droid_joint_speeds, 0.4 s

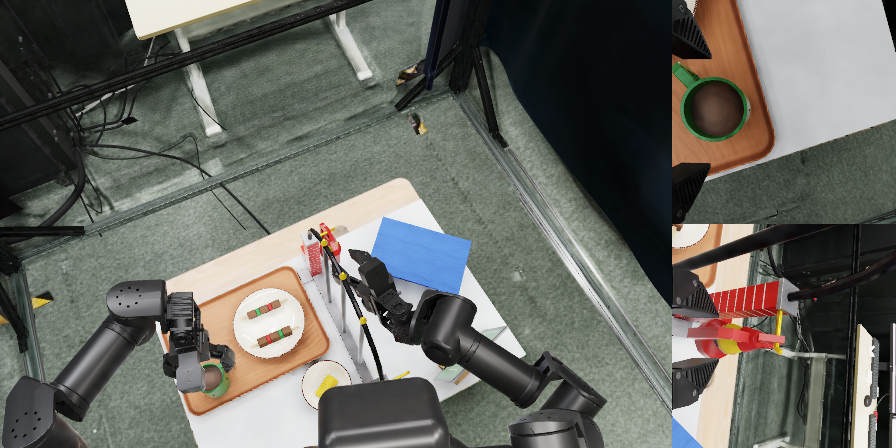R joints -15 -33 41 -120 -48 39 -29, 497 -10 169, 75 41 -51, 48 -88 0, 40. L joints -55 69 -73 -97 -22 -57 -79, 288 334 106, -18 0 -98, -5 100 1, 94. Camera 17 39 1359, 44 -3 -90, -11 -99 -2

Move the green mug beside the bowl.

[0.00, 0.00, 0.00, 0.00, 0.00, 0.00, 0.00, 0.63, 0.13, -0.07, -0.01, 0.09, -0.28, 0.02, 0.24, 0.13]
